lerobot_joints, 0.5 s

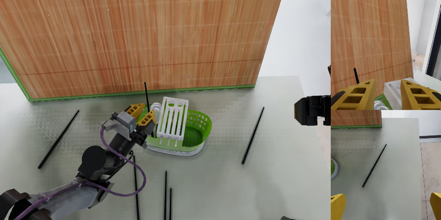R joints -13 77 99 -83 -5 -11, 275 -358 315, 49 -2 -87, -1 -100 1, 93. L joints -36 89 26 75 3 -5, 332 60 240, 77 -61 20, -63 -77 7, 25. Camera 32 22 849, 44 -2 -90, -5 -100 -1
{"right_j1.pos": -12.9, "right_j2.pos": 76.8, "right_j3.pos": 98.8, "right_j4.pos": -83.2, "right_j5.pos": -5.2, "right_j6.pos": -10.9, "right_grip.pos": 100, "left_j1.pos": -36.0, "left_j2.pos": 89.4, "left_j3.pos": 26.2, "left_j4.pos": 74.6, "left_j5.pos": 2.7, "left_j6.pos": -4.7, "left_grip.pos": 27}

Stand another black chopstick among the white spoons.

{"right_j1.pos": -12.9, "right_j2.pos": 76.8, "right_j3.pos": 98.8, "right_j4.pos": -83.2, "right_j5.pos": -5.2, "right_j6.pos": -10.9, "right_grip.pos": 100, "left_j1.pos": -35.5, "left_j2.pos": 81.7, "left_j3.pos": 21.8, "left_j4.pos": 66.5, "left_j5.pos": 2.8, "left_j6.pos": -6.0, "left_grip.pos": 28}
